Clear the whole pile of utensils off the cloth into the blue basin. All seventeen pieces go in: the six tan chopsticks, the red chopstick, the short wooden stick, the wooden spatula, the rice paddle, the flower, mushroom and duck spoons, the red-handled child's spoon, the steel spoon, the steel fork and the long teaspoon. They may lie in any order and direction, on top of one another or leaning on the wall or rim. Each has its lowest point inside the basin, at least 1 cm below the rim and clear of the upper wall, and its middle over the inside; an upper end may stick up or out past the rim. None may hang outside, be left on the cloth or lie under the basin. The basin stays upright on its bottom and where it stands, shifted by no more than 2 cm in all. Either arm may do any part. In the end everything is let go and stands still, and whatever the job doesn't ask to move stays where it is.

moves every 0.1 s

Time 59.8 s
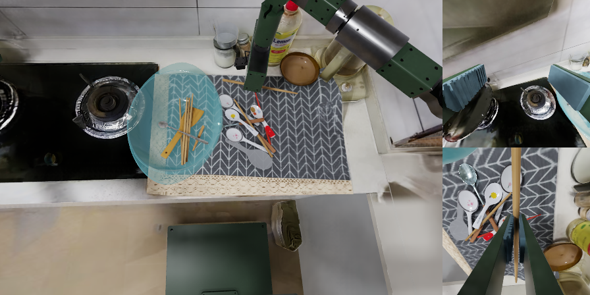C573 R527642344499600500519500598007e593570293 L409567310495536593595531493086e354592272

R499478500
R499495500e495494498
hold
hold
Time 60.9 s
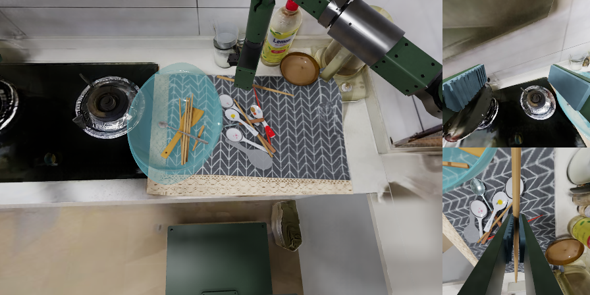C573 R520639341501600500533500594007e585567292 L409567310495536593595531493086e354592272

R450500482500532500494
R450500481500534500494
R452500483500535500494
R453500484500535500494
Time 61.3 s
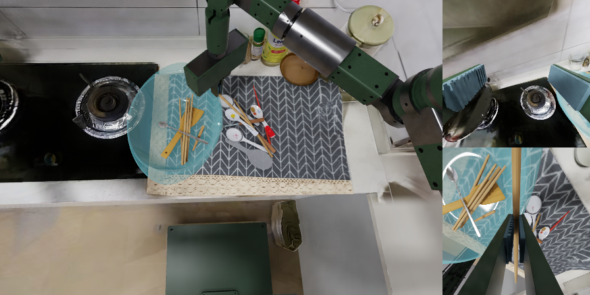C573 R499639334500600500578500563007e567568287 L409567310495536593595531493086e354592272

R454500484500535500494
R451508482500533500494
R449516481500532500494
R463534485500520500494
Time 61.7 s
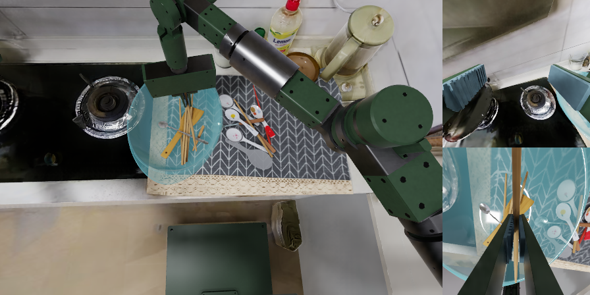C573 R479643326500600500598500519007e548572279 L409567310495536593595531493086e354592272

R478549490500509500494
R491540496499504500494
R498527499
R499514499499500500516
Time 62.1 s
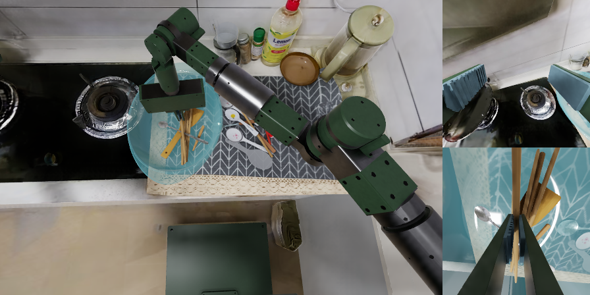C573 R474658323500600500599500514011e544584279 L409567310495536593595531493086e354592272

R500505499500500500516
R500501500500500500507
hold
hold
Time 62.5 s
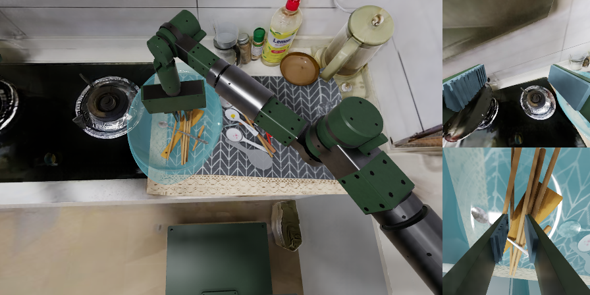C573 R475659324500600499599500513022e544585279 L409567310495536593595531493086e354592272

hold
hold
hold
hold
R508488499
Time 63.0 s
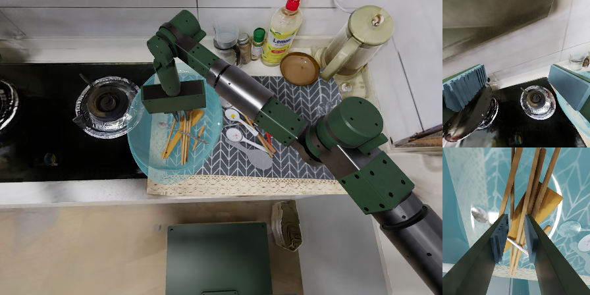C573 R475658323500600500599500514022e546584280 L409567310495536593595531493086e354592272

R516475498
R532460498500490500500
R544450496500480500500
R559464495501475500500
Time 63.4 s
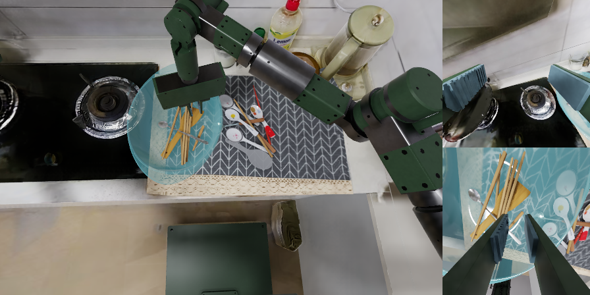C573 R490641321500600500594500535022e565578288 L409567310495536593595531493086e354592272

R569481493501471500500
R573501494500473499500
R571514494500477500500
R554518494500486500500
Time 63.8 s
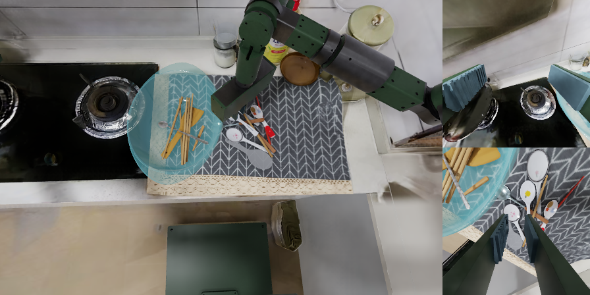C573 R519642319501600500574499567022e596578295 L409567310495536593595531493086e354592272

R537518497500495500500
R518510500
R505502500
hold
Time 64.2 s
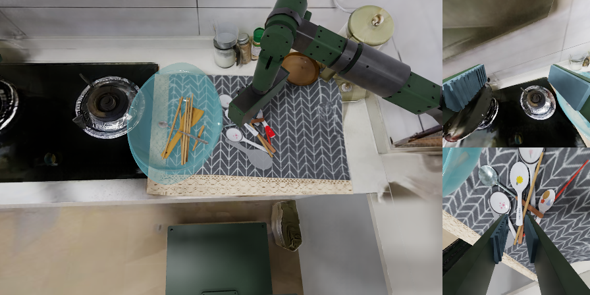C573 R526646318501600500572499570022e605582295 L409567310495536593595531493086e354592272

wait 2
R500510512500506503500
R501520524500511507500
R502533526500513509500
R500543523500514509500
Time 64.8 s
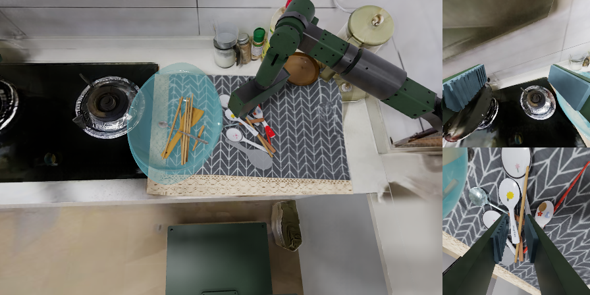C573 R525656327489599501581508558022e608588295 L409567310495536593595531493086e354592272

R499534512500508505500
R499522502
R499511500500500500478
R499504500500500500478
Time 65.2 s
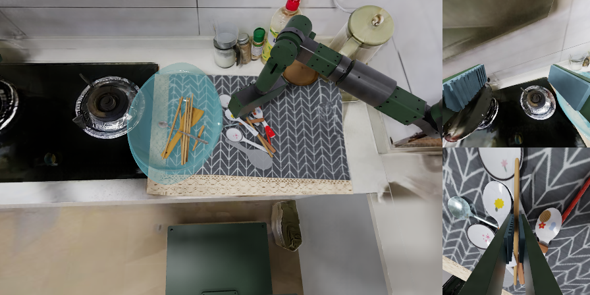C573 R525664330487599501584510554006e610594295 L409567310495536593595531493086e354592272

R499501500500500500493
R500500500500500500495
R500501500500500500495
R500501500500500500495
R505498503
R509497505
R508487505
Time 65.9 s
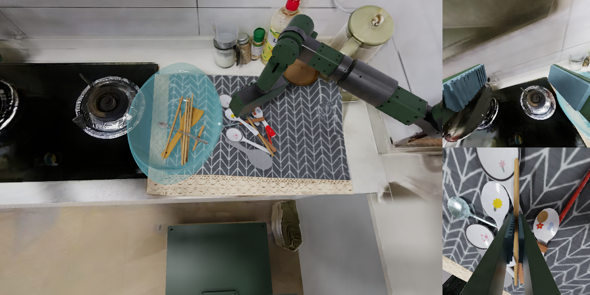C573 R526664330487599501584511554006e610593295 L409567310495536593595531493086e354592272

R506478504
R503459502499501494495
R501443501498501489495
R497450501500500492495
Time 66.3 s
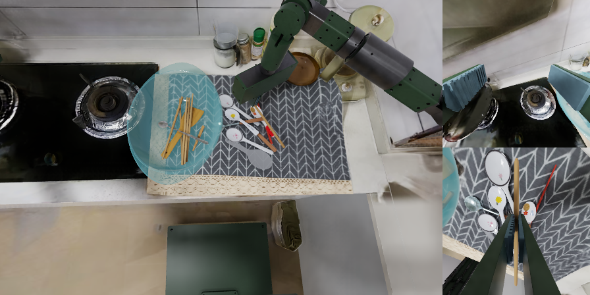C573 R529645332496600500585503552005e605582295 L409567310495536593595531493086e354592272

R497462500500500495495
R499481500
R499495500e497491499
Re499494499
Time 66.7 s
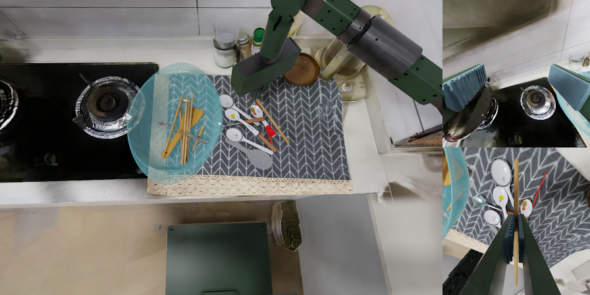C573 R529639332500600499585500552005e601575294 L409567310495536593595531493086e354592272

hold
hold
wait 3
R488500499500502499495
R476500499500505500495
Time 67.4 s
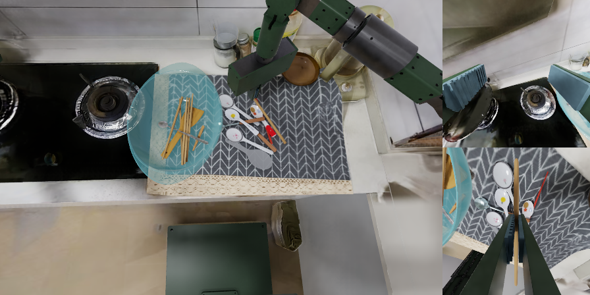C573 R525639332501600499587500550005e596575294 L409567310495536593595531493086e354592272

R456500498500513500495
R441500499500521500495
R434500496500523500495
R434500496500525500495
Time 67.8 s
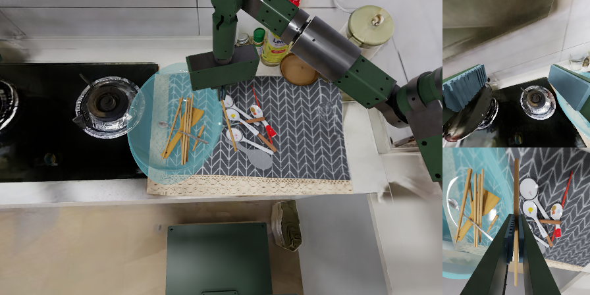C573 R501639331501600499598500519005e572574290 L409567310495536593595531493086e354592272

R437508496500523500495
R440516496500520500495
R458532496500513500495
R475546495500505500495
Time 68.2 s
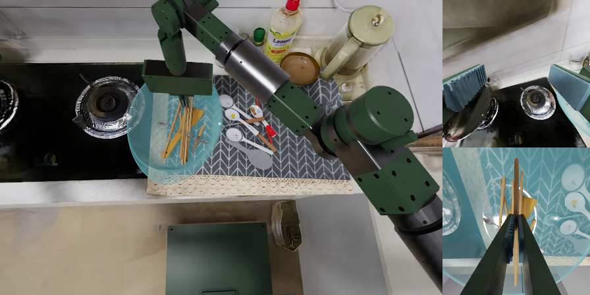C573 R479648329500600500600500495005e546577279 L409567310495536593595531493086e354592272

R489538498
R497526499
R500514499500500500516
R500505499500500500516
